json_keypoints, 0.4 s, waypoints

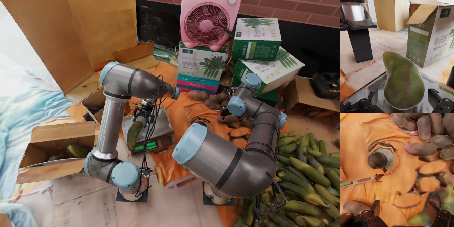R 360 -299 337, 0 0 -100, 9 -100 0, 83. L 398 256 134, -77 39 -50, 45 89 0, 88. Camera -195 43 1211, 54 0 -84, 4 -100 2
{"right": {"points": [359.3, -299.8, 456.8, 355.0, -247.9, 337.0, 364.1, -350.5, 336.6]}, "left": {"points": [491.0, 209.4, 193.9, 422.2, 304.3, 134.4, 373.9, 208.2, 134.1]}}

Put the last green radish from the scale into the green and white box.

{"right": {"points": [359.4, -299.4, 456.7, 355.0, -247.7, 336.8, 364.1, -350.5, 336.6]}, "left": {"points": [462.5, 222.5, 185.1, 392.8, 316.7, 127.2, 345.4, 224.6, 127.1]}}
